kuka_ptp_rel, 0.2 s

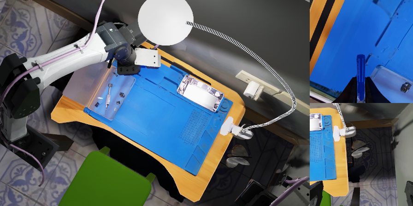R joints -12 75 91 -79 -5 -11, 276 -354 299, 46 -1 -89, -1 -100 1, 90. L joints -21 122 99 -58 8 35, 408 129 78, 9 -17 -98, -84 -55 2, 8. Camera 226 -69 975, 13 8 -99, 55 -83 0

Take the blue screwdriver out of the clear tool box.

L: PTP_REL {A1 0.38, A2 3.58, A3 0.50, A4 3.07, A5 0.17, A6 0.18}
L: GRIP(0.0)
